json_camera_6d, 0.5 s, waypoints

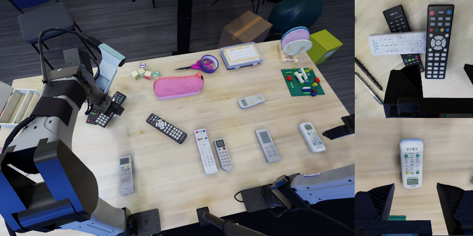R 555 56 577, -8 42 90, -98 15 -15, 74. L -273 -53 632, -12 12 98, 85 53 4, 81. Camera 661, 0 -41 -91
{"right": {"position": [0.555, 0.056, 0.577], "rotation": [0.202, 0.895, -0.398, -0.976, 0.152, -0.155], "gripper": 0.074}, "left": {"position": [-0.273, -0.053, 0.632], "rotation": [0.515, -0.840, 0.170, 0.848, 0.528, 0.039], "gripper": 0.081}}

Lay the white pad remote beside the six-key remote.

{"right": {"position": [0.555, 0.056, 0.577], "rotation": [0.202, 0.895, -0.398, -0.976, 0.151, -0.156], "gripper": 0.074}, "left": {"position": [-0.276, -0.064, 0.644], "rotation": [0.509, -0.850, 0.135, 0.851, 0.520, 0.068], "gripper": 0.081}}
